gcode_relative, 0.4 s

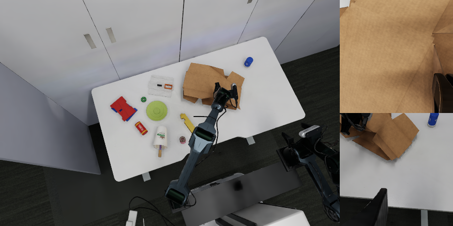R 94 -292 346, 77 9 -64, 12 -99 0, 100. L 418 -90 132, 27 -16 -95, -94 15 -30, 3. Camera 48 321 1455, 26 -9 -96, -32 -95 0

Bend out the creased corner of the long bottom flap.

T2 G91 G1 X-0.2 Y0.1 Z-0.3 A0.1 B-0.3 C0.1 S17.9
